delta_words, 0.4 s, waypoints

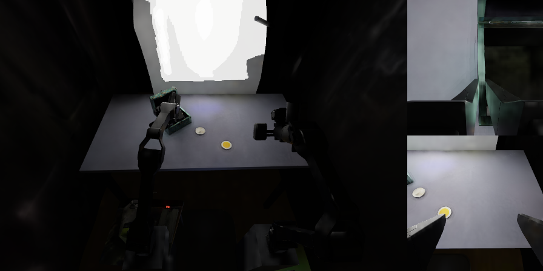R 286 539 492, -3 66 75, 100 0 4, 86. L -197 750 703, -36 84 42, 77 1 64, 7. Camera 804, 2 76 64, 100 -2 0

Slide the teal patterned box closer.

L up 1 tipaway 0 open 19
